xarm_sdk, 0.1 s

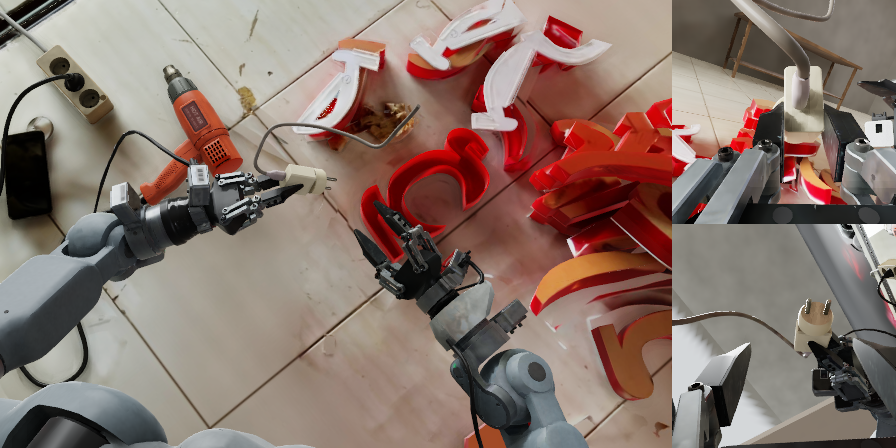R 405 146 357, 35 93 -2, -46 15 -87, 69. L 406 265 353, 69 -69 19, -71 -60 37, 21. Camera 111 34 1451, 24 13 -96, 49 -87 0
right.set_servo_cartesian([405.1, 145.8, 356.5, -91.6, 29.0, -21.5])
right.set_gripper_position(579)
left.set_servo_cartesian([405.6, 264.5, 352.7, 62.2, -65.5, 70.6])
left.set_gripper_position(180)

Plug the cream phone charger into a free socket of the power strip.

right.set_servo_cartesian([396.3, 128.1, 359.1, -91.3, 29.3, -21.3])
right.set_gripper_position(591)
left.set_servo_cartesian([406.5, 291.4, 344.0, 72.1, -66.5, 64.9])
left.set_gripper_position(0)
